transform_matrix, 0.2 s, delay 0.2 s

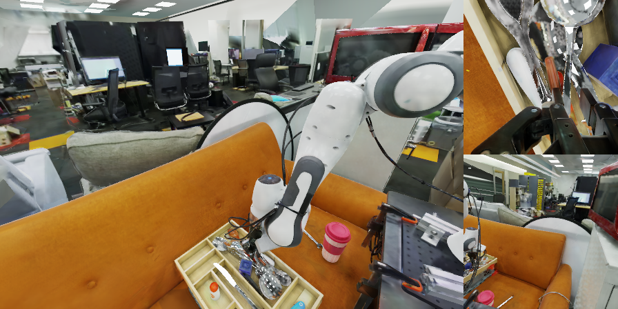R 537 211 213, 4 14 -99, 52 84 14, 24. Camera 324 594 907, 55 -68 -50, -79 -61 -3
matrix: -0.855 0.517 0.042 0.537 0.518 0.844 0.138 0.211 0.036 0.140 -0.989 0.213; gripper: 0.024

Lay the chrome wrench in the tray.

matrix: -0.854 0.519 0.043 0.536 0.520 0.843 0.136 0.212 0.034 0.138 -0.990 0.215
